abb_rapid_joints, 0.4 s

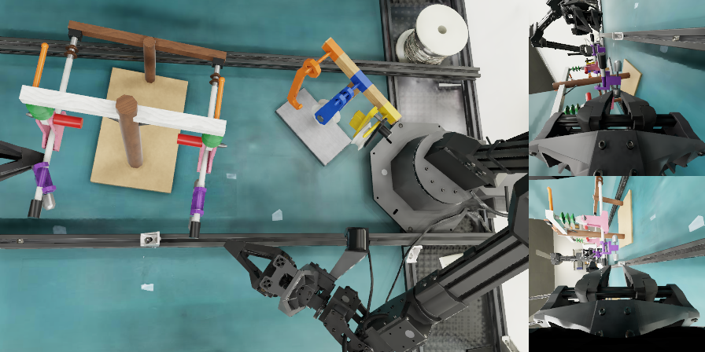R joints 52 16 37 101 -75 45, -129 -116 110, 59 75 -31, -7 -33 -94, 26. L joints -13 -14 78 -21 -44 101, -11 160 109, 6 -94 -34, -1 34 -94, 14. Camera -171 -3 758, 22 -22 -95, -3 -97 22
T_ROB_R: MoveAbsJ [51.9,15.8,37.4,100.6,-75.0,44.7], vmax, fine, tool0;
T_ROB_R: g_MoveTo 25.9;
T_ROB_L: MoveAbsJ [-12.5,-14.2,77.7,-21.5,-43.9,100.8], vmax, fine, tool0;
T_ROB_L: g_MoveTo 13.9;

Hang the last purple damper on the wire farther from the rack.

T_ROB_R: g_MoveTo 27.1;
T_ROB_L: MoveAbsJ [13.3,-11.9,75.9,33.0,-45.4,72.4], vmax, fine, tool0;
T_ROB_L: g_MoveTo 0.0;
